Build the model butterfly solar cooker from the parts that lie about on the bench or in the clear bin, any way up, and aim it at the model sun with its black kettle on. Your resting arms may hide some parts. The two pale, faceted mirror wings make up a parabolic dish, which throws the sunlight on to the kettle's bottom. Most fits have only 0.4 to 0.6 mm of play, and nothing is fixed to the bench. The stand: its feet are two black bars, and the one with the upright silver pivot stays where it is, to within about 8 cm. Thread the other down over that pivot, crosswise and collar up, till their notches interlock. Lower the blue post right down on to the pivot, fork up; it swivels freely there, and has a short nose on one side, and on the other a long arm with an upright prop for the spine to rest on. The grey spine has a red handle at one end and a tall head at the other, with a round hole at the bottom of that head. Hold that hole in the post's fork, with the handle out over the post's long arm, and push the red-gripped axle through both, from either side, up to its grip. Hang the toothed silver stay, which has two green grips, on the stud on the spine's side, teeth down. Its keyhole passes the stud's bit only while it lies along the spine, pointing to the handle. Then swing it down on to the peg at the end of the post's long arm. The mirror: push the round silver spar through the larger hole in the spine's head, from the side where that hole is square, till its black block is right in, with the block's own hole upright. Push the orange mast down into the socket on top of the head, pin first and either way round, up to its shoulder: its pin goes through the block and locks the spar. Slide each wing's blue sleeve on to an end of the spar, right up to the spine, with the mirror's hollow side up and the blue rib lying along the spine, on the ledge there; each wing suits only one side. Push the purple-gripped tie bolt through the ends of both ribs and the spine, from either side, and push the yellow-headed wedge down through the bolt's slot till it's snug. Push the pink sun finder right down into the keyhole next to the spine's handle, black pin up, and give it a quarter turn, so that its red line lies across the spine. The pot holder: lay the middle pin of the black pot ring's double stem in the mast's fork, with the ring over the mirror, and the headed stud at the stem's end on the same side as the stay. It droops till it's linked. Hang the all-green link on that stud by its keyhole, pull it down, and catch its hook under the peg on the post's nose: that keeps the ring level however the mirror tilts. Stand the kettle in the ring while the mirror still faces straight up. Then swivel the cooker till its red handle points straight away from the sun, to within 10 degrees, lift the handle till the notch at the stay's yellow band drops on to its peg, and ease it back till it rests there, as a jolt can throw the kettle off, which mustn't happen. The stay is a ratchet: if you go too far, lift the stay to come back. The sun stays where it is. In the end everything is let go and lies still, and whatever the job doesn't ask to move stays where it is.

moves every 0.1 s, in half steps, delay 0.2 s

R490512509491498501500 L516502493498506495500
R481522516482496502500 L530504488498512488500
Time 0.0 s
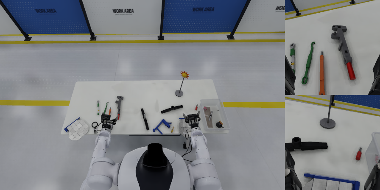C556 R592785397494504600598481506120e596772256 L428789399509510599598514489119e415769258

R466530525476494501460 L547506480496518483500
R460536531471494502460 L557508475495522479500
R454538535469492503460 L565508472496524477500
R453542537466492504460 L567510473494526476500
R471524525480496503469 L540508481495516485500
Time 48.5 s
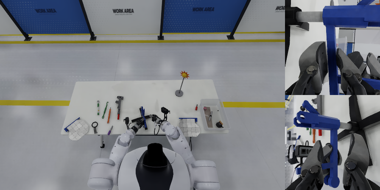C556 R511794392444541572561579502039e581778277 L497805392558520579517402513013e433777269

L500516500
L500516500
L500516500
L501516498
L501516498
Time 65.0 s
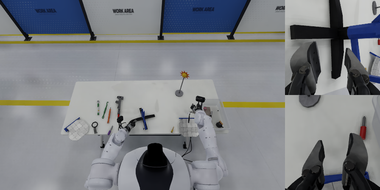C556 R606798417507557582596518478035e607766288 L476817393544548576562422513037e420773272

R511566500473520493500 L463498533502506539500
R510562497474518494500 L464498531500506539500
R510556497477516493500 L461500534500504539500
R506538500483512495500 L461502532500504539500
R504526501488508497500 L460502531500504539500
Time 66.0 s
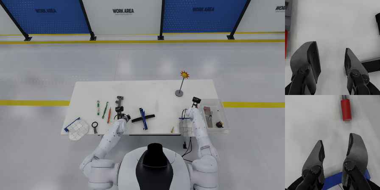C556 R610819417529578556589500454035e599764304 L456819407507568573598481508037e412766293

L460502531499504540500
L462500530500502537500
L470500527499502530500
L477500521499502523500
L484498519501502520500
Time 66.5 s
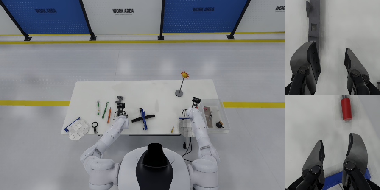C556 R610819417529578556589500454035e599764304 L446820415486567573599515505037e412762303

L486500514500502517500
L489502513499502513500
L489500511499500513500
L492500510500500511500
L494500510501502509500
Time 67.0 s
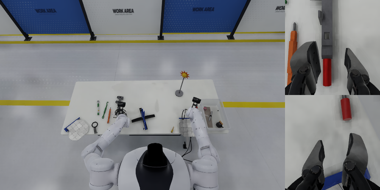C556 R610819416529578556589500454035e599764304 L441820418477564573595531503037e413760308

L490500509500502511500e513504505
L495500507500500506500e512506503
L502504501
L503504499
hold
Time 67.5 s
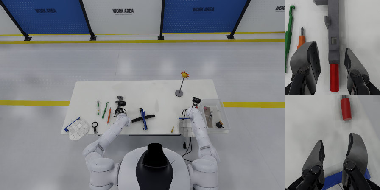C556 R610819416529578556589500454035e599764304 L439819420472562573593538503037e415760310

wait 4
L496510511
L491522522
L487528533
L485530537498500499500
L487524533
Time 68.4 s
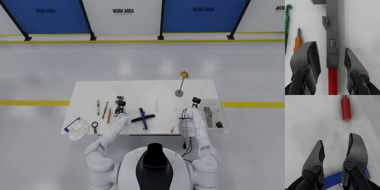C556 R610819416529578556589500454035e599764304 L438823423473563573593537503037e417760311

L491518529
L497510518
L498506510
L500500506
L500498504
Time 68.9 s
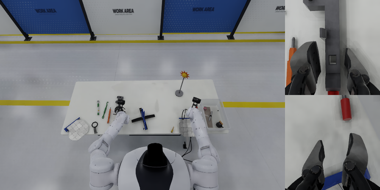C556 R610819416529578556589500454035e599764304 L436829429473564572593537502037e423760315

L500496504500502500463
L501496503500502500463
L499496502502500501476
L499498502502500501480
L501498503502500501479
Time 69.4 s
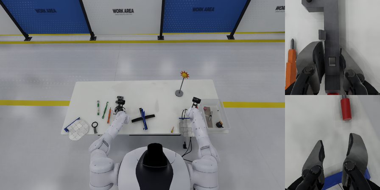C556 R610819416529578556589500454035e599764304 L436829429473564572593537502022e423760316

L501498503500500500480
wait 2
L501494498
L501488496
L499478497
L497474497
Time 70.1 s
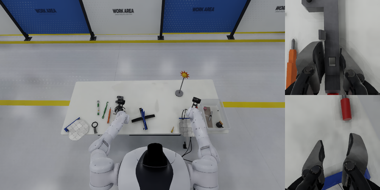C556 R610819416529578556589500454035e599764304 L436828429473564572593537502022e423760315

L497470497
L499470497
L498476499
L498480499
L497488501
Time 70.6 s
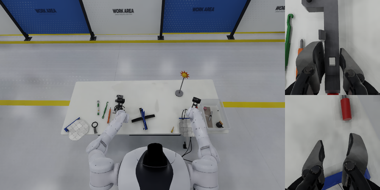C556 R610819416529578556589500454035e599764304 L436822428473564572593537502022e419759315

L499492502
L497496501
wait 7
R507500503497502492500 L505496476501506492490
R516502504493504486500 L511492455501510486490
R515502506493504484500 L512492436501514481490
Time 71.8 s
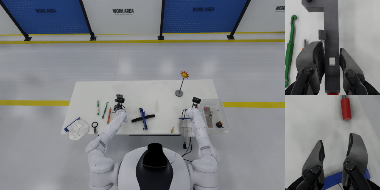C556 R610819416530578556589499454035e599764304 L436819428474564572593536501022e417758313

R512500507493504484500 L515492429503516477490
R509500506494502487500 L512492438503514482490
R505498504495502491500 L512492436501512481490
R506500502494502493500 L520488433503514477490
R503500503496500494500 L518488438502512479490
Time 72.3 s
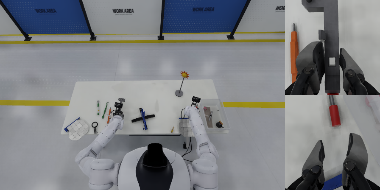C556 R614819417541576550586486451035e598762309 L440817413494565576598519491022e404758299

Re486506503 L518490438501512477490
Re485508500 L525484437502514473490
R496504499 L518488445502510479490
R501504498 L522488444503508477490e481490445
L530484441503510471490e482488441
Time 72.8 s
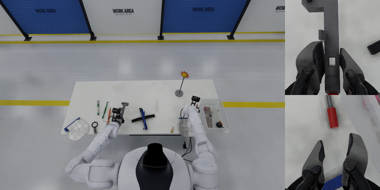C556 R615819418544576549585482451035e596762310 L447812399517562576598498480022e395755285

L522492451501508477490
L523490453501508477490
L534482447502508468490
L523488458500506478490
L525490458500506478490
